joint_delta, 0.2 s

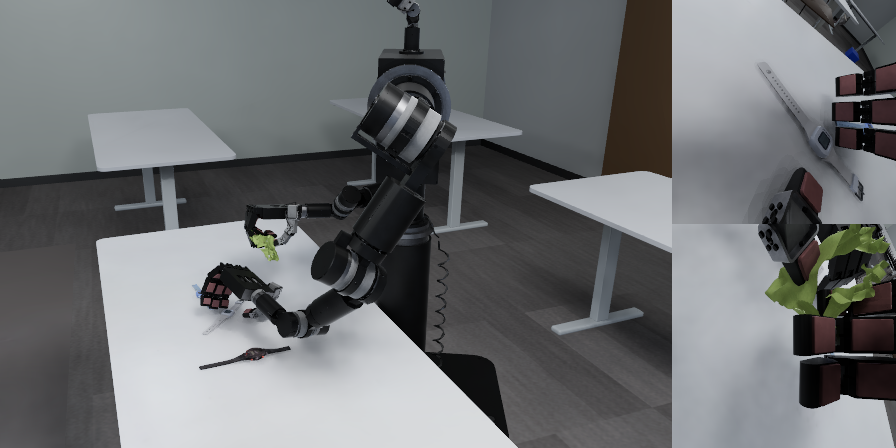R joints 106 -96 -129 -68 -132 15 148, 499 -20 145, 13 98 -14, 91 -17 -38, 0, tips -23 94 154, -18 114 143, -20 97 86, -17 116 63. L joints 58 81 159 35 155 -50 8, 545 190 21, -2 -81 -58, -100 6 -6, 67, tips -25 -97 159, -16 -167 177, -25 -189 153, -23 -207 124. Torso joints 11. Base. Camera 38 1869 930, 11 -93 -34, -99 -12 0

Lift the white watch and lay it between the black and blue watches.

Rt501500500i500500500m500500500r500500500 L510486494519504502502499t500500500i501499500m500500500r500500500 B500500500
